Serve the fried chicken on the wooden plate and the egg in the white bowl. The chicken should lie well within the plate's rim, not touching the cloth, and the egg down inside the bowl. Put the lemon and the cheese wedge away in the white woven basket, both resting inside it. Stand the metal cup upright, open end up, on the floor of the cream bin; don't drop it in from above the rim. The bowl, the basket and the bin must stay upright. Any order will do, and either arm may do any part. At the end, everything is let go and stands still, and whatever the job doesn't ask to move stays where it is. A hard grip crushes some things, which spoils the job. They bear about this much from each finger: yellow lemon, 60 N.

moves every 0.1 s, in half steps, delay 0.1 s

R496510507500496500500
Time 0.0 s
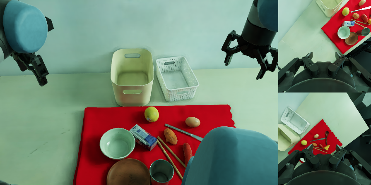C546 R575615373500600500576500435085 L427615368499600502577503436085

R481540523497482500500
R458584542494464500500
R431630553492444503500
R404664550490432502500
R381688531489422503500
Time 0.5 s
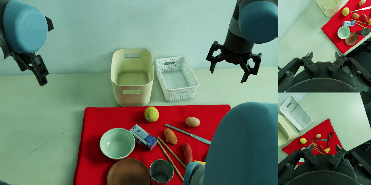C546 R567630381500600498590499456085 L427615368499600503577503436085

R364700504487420502500
R363698473487420502500
R372684449487424502500
R393656433489434500500
R420622433490448499500
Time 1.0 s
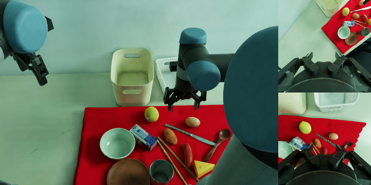C546 R539672380502599490599499515085 L427615368499600503577503436085

R452576449493468499500
R479536472497484500500
R495512487
R501506493
R501504493
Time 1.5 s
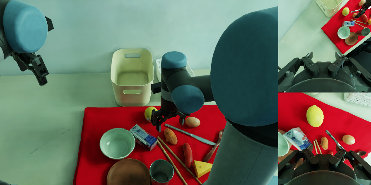C546 R530684373505599488594500534085 L427615368499600503577503436085

R501504493
R501504493
R500502494
hold
hold
